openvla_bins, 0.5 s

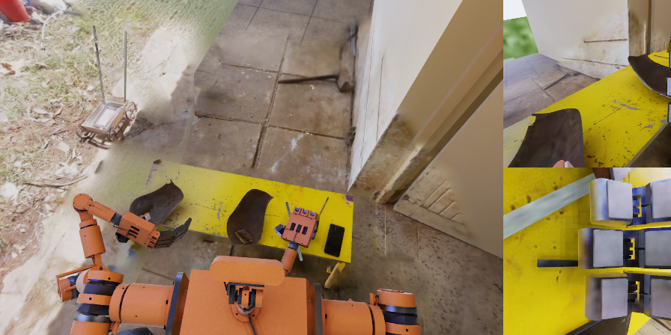R 221 292 1501, 10 54 84, -96 26 -5, 0, tips -142 -65 114, -98 -60 98, -71 -82 98, -52 -108 87. L -411 215 1345, 8 -57 82, 95 -20 -23, 121, tips -132 38 143, -217 178 106, -191 209 105, -161 233 93. Camera 1412, 1 -55 -83

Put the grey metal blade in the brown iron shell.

112 157 110 128 138 142 0 127 128 127 127 128 127 128 128 128 128 128 128 128 128 128 128 128 128 255 128 128 128 128 128 128 128 128 128 128 128 128
